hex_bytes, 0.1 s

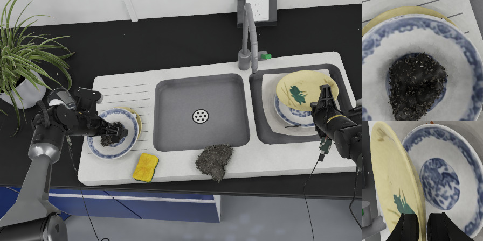R 251 738 421, -5 66 75, 6 75 -66, 5. L -328 704 398, 14 90 40, 95 0 -32, 97. Camera 855, -14 86 49, 99 16 0

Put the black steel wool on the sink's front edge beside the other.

800800800800800800FFF7FE7FA80580C7FF7F8003
